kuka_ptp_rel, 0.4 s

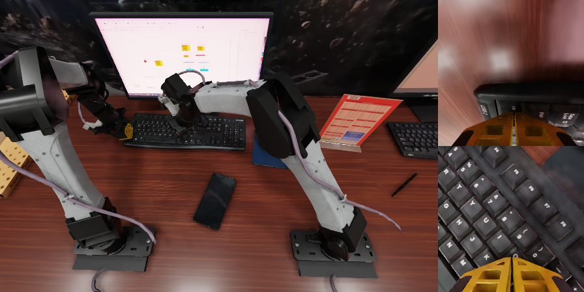R joints 49 137 109 -30 0 2, 382 163 38, 34 40 -85, 74 -67 -2, 0. L joints 18 119 83 -63 17 -64, 344 344 30, -5 -31 -95, 99 -11 -1, 0. Camera -99 -3 580, 59 3 -81, 2 -100 -2

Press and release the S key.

R: PTP_REL {A1 -0.10, A2 1.42, A3 0.14, A4 -0.51, A5 -0.09, A6 -0.45}
L: PTP_REL {A1 -0.08, A2 -0.08, A3 -0.12, A4 0.06, A5 0.01, A6 -0.08}
